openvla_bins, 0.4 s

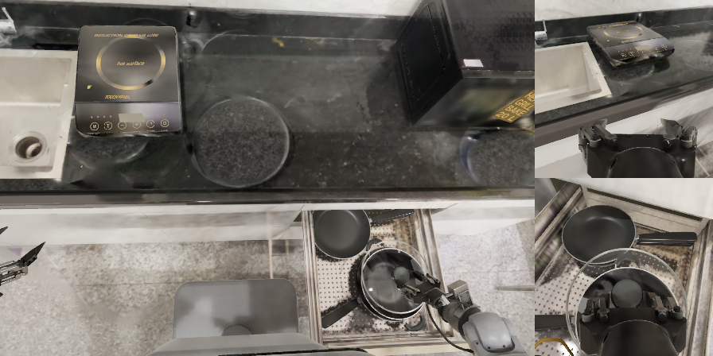R 410 298 1031, -30 -17 94, 91 -36 22, 54. L -511 123 710, 24 -49 84, 94 34 -7, 88. Camera 846, 9 -33 -94

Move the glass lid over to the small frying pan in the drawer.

116 108 135 133 127 129 39 128 128 128 128 128 128 255
